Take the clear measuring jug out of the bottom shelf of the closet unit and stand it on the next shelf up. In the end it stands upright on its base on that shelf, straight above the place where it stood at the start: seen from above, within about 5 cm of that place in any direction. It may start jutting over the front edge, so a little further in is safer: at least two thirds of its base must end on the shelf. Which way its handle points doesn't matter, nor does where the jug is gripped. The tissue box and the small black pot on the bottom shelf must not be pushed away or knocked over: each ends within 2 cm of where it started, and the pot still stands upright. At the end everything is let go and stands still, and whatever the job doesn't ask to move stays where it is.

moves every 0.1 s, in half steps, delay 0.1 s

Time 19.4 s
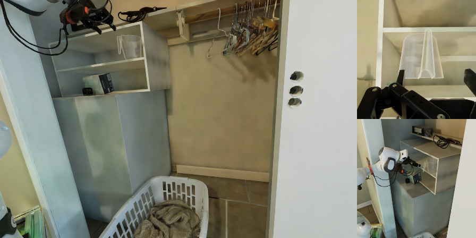C513 R416427454528547584405500532083e383439291

R502500504
R502500504
R502500504
R502500504
R502500504
R502500504
R502500504
R502500504
R502500504
R502500504
R500500506
R499500504
R499500504
R499500504
R499498504
R499498504
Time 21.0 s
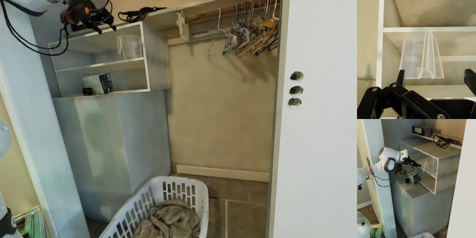C513 R417427454528547584405500532083e383439291

hold
hold
R499496501
R499496501
R499496501
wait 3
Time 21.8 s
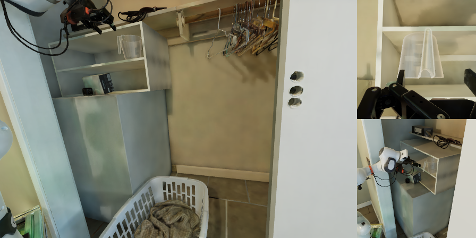C513 R416427454528547584405500532083e383439291

done
